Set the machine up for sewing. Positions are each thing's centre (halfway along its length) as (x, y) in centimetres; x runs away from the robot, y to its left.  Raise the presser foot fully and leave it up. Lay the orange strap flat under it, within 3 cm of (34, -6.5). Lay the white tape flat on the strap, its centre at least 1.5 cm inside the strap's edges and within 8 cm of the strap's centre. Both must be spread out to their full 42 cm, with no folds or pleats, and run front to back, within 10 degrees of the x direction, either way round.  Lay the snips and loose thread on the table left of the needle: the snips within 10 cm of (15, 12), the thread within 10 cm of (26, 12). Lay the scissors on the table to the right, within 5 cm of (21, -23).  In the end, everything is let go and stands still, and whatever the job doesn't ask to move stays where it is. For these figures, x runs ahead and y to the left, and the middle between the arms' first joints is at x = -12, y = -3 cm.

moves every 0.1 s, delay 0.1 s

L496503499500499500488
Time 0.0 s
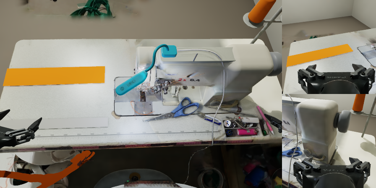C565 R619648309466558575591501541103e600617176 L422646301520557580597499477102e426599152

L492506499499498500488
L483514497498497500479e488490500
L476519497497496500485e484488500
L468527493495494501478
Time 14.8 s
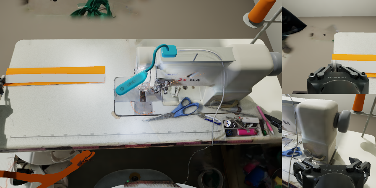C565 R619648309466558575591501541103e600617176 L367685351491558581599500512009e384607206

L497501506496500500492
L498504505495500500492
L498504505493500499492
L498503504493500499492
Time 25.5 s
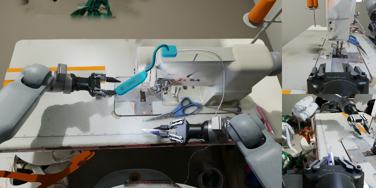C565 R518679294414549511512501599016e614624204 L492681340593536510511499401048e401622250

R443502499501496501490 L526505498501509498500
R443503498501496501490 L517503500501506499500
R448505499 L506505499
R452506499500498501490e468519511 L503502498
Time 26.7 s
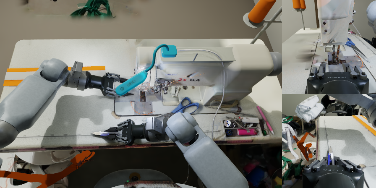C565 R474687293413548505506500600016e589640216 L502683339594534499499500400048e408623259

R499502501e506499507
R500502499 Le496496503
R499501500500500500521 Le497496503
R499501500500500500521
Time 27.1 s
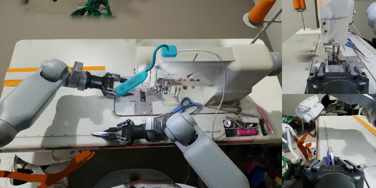C565 R474688293413548505506500600018e590640217 L502682339594534500499500400048e408623259

R500501500500500500517
R499500500500500500505
hold
hold
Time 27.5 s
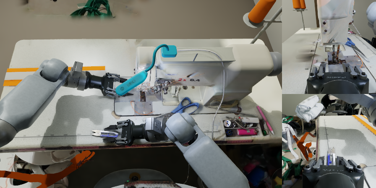C565 R474688293413548505506500600036e590640217 L502683339594534500499501400048e407622260

hold
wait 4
R503497500 L504502499
R506493500 L508503498
R516486499 L516506495
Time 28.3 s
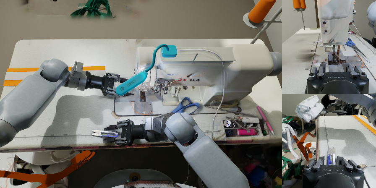C565 R474687293413548505506500600036e591640217 L503683339594534500500501400048e408622260

R524483499500501499500 L521509493
R535481499500504498500 L521509493
R542478497500506498500 L518508494
R550481496500507497500 L513506496
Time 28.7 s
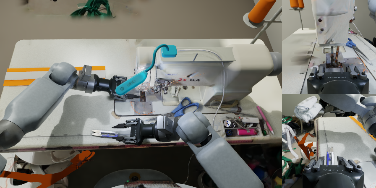C565 R484681293414550508510501600036e598636212 L510685338594534500499501400048e410624260

R553482497500508497500 L511505497
R556484497499508497500 L507504499
R556485496499508497500 L505504499
R556485497500508496500 L502504500
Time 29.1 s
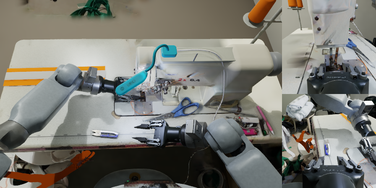C565 R505674292417553517521502598036e609626201 L514687337594534500499501400048e412625260

R555485496500508496500 L501503500
R554484496500508496500
R555485496500509496500
R555484496500509496500 L500501500500500500492
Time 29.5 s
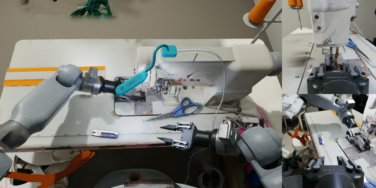C565 R527668291422557526533501594036e617613188 L515687337594534500499501400048e413626260

R555485496499508496500 L500501500500500500492
R554485497499508497500e497475472 L500500500500500500484
R555485498500509497500e492479473 L500500500500500500484
R555485500500510498500 L500500500500500500486
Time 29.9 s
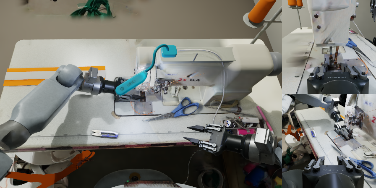C565 R549662290428560535544501590036e618602177 L515687336594534499499500400036e413626260

R555485501500510498500 L500500503500499500492
R556486503500510498500 L500500503500499500492
R556487503500510499500 L500500503500499500492
R556487504500511499500 L500500503
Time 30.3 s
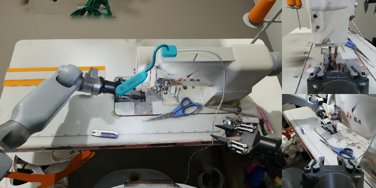C565 R570656290434561544556501583036e614596169 L515687336594534499498500400033e413626260

R556487504500511499500 L500500503
R550488503500510500500 L500500503
R544490502500509500500 L500500503
R531493501499506499500 L500500503
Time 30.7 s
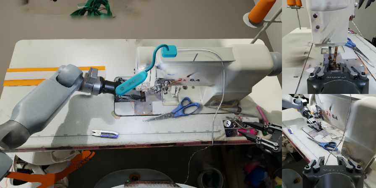C565 R590651292441561554568500574036e612595166 L515687336594534499498500400033e413626260

R521495501499504499500 L500500503
R510497500 L500500503
R504499499 L500500503
L500500503
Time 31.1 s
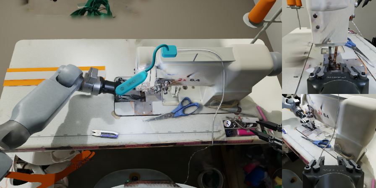C565 R598649292445562556572500570036e612594166 L515687336594534499498500400033e413626260

L500500503
L500500503
L500500503
L500500503
L500500503
L500497503
L500494503
L500491503
L500489502
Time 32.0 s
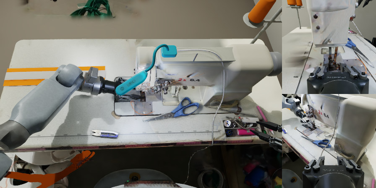C565 R598649292445562556571500570036e612594166 L515687336594535499499500400033e412625260

L500489502
L500491502
L500494502
L500495503
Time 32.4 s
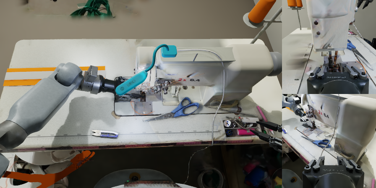C565 R598649292445562556571500570036e612594166 L515685336594535499499500400033e411625260

L500496503
L500496502
L500496502
L500496503
L500496502
L500497502
L500497502501500499514
L500497502
L500503499500500501511
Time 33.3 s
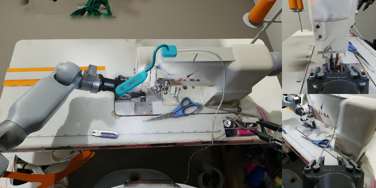C565 R598649292445562556571500570036e612594166 L515683337594533500500501400038e411625260

L500505496
L498504496499501501506
L496503498499500500505
L490499499
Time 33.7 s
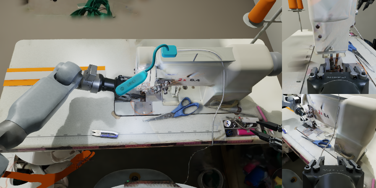C565 R598649292445562556571500570036e612594166 L514683337594534500499501400048e411625259

L485496499
L487494496500498501500
L493493492500495501500
L508494483500491501506
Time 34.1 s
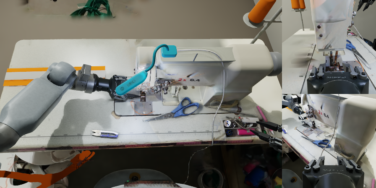C565 R598649292445562556571500570036e612594166 L509682336594535502502500400049e407624256

L520495478500488501506
L537496469500486501507
L546495465500484501500
L555494454499486499500
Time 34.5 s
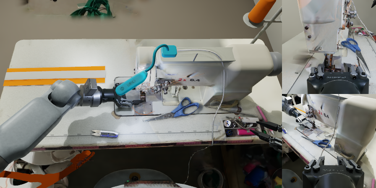C565 R598649292445562556571500570036e612594166 L514683333588539526527502404058e402625242

L500500500500500500500
L500500500500500500500
L498497499499504499500
L498500499
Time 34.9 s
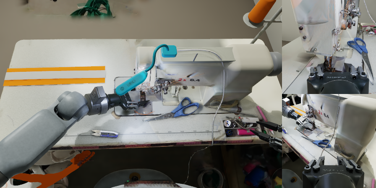C565 R598649292445562556571500570036e612594166 L516683334584541536538504408060e402627236

L499502499
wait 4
L499501500
L498500502
L492500503
L487499504
